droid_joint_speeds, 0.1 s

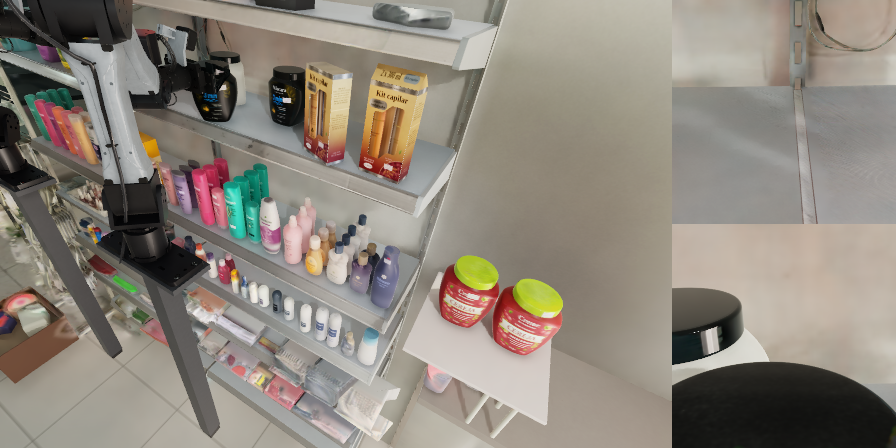R joints 44 95 41 55 43 -2, 391 -29 380, 100 3 2, 3 -100 1, 98. L joints 37 33 32 -13 37 8, 256 320 427, 98 0 -18, 0 -100 0, 98. Camera -242 -742 600, 71 36 -60, 50 -86 8

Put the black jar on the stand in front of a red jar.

[-0.01, 0.07, 0.04, 0.03, 0.01, 0.00, 0.00, 0.00, 0.00, 0.00, 0.00, 0.00, 0.00, 0.00]
